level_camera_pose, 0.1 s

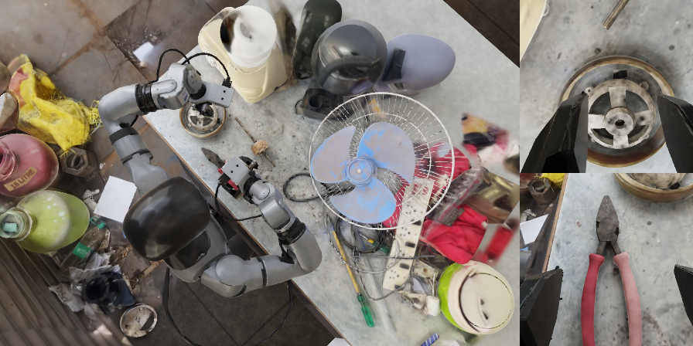R -84 842 133, -56 67 49, 65 -1 76, 74. L -136 829 310, 27 96 -7, -25 0 -97, 44. Camera 938, -1 99 14, 100 1 0
R479710283444567549565499576074 L466707328527596493475500403044

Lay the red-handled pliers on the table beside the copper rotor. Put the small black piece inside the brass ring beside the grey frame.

R479706282439561551565500576074 L466703327534594491474500403050
